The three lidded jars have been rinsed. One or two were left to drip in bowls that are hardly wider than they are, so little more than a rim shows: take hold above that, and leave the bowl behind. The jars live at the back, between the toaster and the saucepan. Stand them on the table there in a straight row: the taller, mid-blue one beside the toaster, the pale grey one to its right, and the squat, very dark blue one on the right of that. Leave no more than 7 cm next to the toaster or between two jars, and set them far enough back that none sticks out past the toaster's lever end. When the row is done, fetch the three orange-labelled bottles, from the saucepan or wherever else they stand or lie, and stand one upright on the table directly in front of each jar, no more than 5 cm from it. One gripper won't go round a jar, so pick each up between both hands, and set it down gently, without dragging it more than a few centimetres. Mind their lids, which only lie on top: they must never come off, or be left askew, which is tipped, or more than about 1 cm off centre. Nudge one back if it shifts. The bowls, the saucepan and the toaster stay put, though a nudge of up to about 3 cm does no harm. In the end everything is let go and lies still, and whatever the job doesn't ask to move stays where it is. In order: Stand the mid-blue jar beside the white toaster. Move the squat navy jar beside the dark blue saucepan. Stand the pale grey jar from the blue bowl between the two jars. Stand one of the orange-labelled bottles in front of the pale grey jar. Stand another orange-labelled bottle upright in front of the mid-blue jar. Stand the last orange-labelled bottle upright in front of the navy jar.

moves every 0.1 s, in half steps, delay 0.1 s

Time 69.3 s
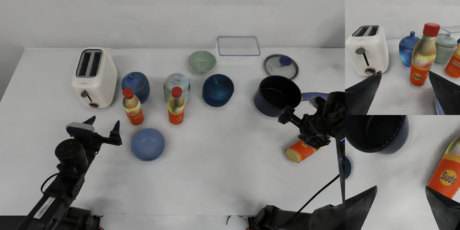C563 R611658316496594533576524439087 L447648325520531593598500479087

R557510470474520508500 L489476498497496499500
R551510472476518506500 L491478497
R550510470475520509500 L489478498498496501500
R554510469473522510500 L488480496
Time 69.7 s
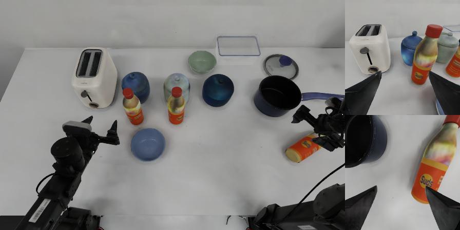C563 R622658314497597524567520428087 L446646324519534592598500480087

R549510468475520509500 L489478498500496500500
R538510470477516508500 L490478499500498500500
R529508474479514509500 L493480500500498500500
R525508476481514508500 L494480499
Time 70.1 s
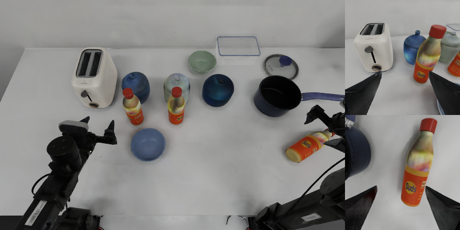C563 R633659312496599514558514420087 L444645324516536592598500483087

R518508476483512507500 L494482499500498500500
R512506478486510507500 L496480501
R504506481487506506500 L497482502
R501506480487506506500 L498482501
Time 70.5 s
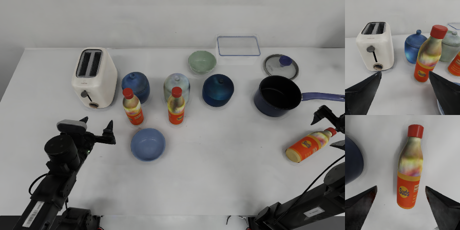C563 R638659310495599510552511415087 L443644323516538591599500483087

R502506482487506506500 L498482501
R505506482487508506500 L496482501
R506506480487508506500 L496480501503498501500
R504506481487506506500 L498480501
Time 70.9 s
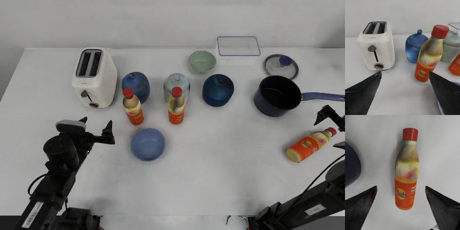C563 R641659310495600507550509414087 L442644323515539591599500484087

R498506482488504508500 L499482503
R492506484490502507500 L499484503
R487506484492502505500 L499484503
R488506486492502505500 L498488501
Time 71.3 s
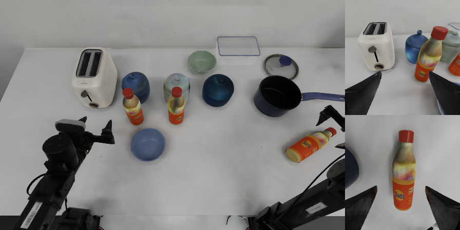C563 R643660309494600505548508413087 L442643323515539591599500484087

R490504485492502505500 L498492501
R491504487493502504500 L498494501
R492504488493502504500
R496504493
